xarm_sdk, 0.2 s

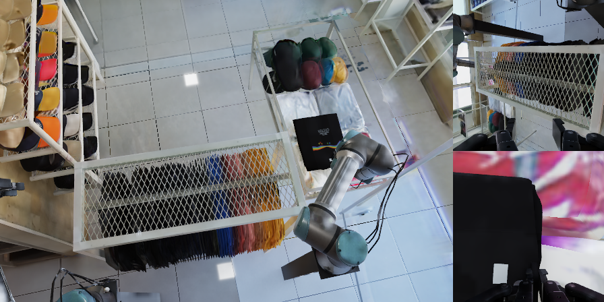R 533 -822 81, -2 0 -100, -100 -5 2, 10. L 360 550 1045, 13 -64 -76, 1 76 -64, 49. Camera -63 -19 2039, 39 -8 -92, -20 -98 0
right.set_servo_cartesian([533.2, -822.0, 81.3, 179.0, 0.2, -87.2])
right.set_gripper_position(98)
left.set_servo_cartesian([360.1, 550.5, 1045.3, -139.6, 6.1, -175.3])
left.set_gripper_position(478)

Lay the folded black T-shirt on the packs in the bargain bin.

right.set_servo_cartesian([532.8, -822.1, 77.5, 179.9, -0.2, -87.2])
right.set_gripper_position(0)
left.set_gripper_position(482)
